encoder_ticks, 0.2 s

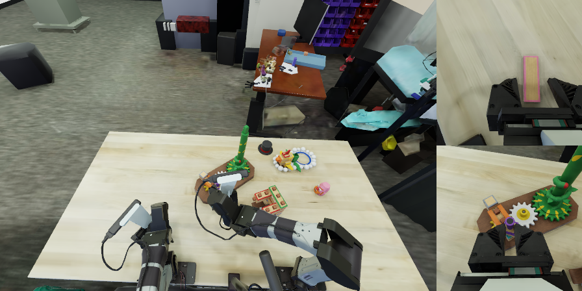R joints 62 91 55 -4 39 27, 314 74 127, 84 23 -50, 26 -96 0, 16. L joints 11 41 13 -28 -34 -40, 168 389 30, 33 64 -69, 89 -46 0, 60. Camera -58 76 865, 63 1 -78, 4 -100 2
2748,3087,2675,2007,2489,2360,16,2177,2516,2197,1727,1661,1589,60

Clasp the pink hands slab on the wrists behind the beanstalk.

2748,3087,2675,2007,2489,2360,12,2199,2534,2191,1752,1683,1611,61
